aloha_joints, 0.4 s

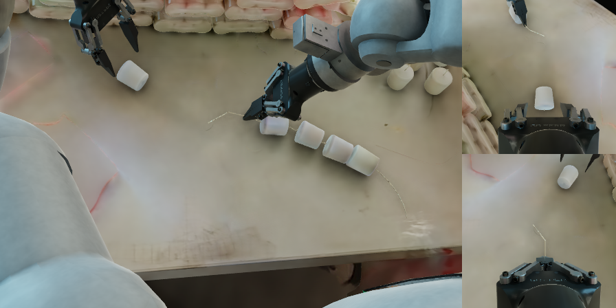R joints 23 70 -102 84 72 -18 -18, 469 15 27, 6 45 -89, 99 -11 0, 0. L joints -6 -65 74 -29 -30 -37 82, 560 209 47, -28 -38 -88, -80 61 -1, 59. Camera 16 213 861, 41 -18 -89, -8 -98 16
[-0.112, -1.135, 1.292, -0.499, -0.516, -0.647, 1.432, 0.58, 0.395, 1.214, -1.778, 1.461, 1.253, -0.319, -0.318, 0.00]

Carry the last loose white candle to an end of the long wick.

[-0.089, -1.144, 1.301, -0.502, -0.501, -0.641, 1.399, 0.59, 0.395, 1.214, -1.778, 1.461, 1.253, -0.319, -0.318, 0.00]
